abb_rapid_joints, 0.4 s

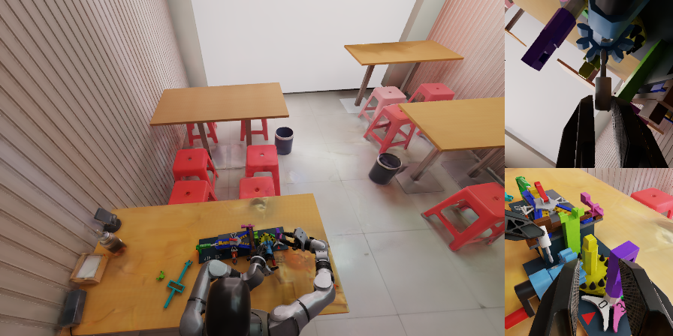R joints -55 -69 73 43 88 -24 68, 346 -203 130, 49 83 -26, 86 -50 0, 27. L joints -93 4 -110 -3 54 69 -66, 318 -105 104, 85 -25 -46, -7 82 -56, 11. Camera -74 -67 1085, 67 -2 -74, -6 -100 -3
T_ROB_R: MoveAbsJ [-54.9,-69.1,73.1,43.3,88.3,-24.3,68.3], vmax, fine, tool0;
T_ROB_R: g_MoveTo 27.0;
T_ROB_L: MoveAbsJ [-93.2,4.3,-110.3,-3.0,54.4,68.5,-65.9], vmax, fine, tool0;
T_ROB_L: g_MoveTo 11.2;

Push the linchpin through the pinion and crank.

T_ROB_R: g_MoveTo 27.3;
T_ROB_L: MoveAbsJ [-92.0,0.9,-114.1,0.1,57.0,72.8,-67.7], vmax, fine, tool0;
T_ROB_L: g_MoveTo 0.0;
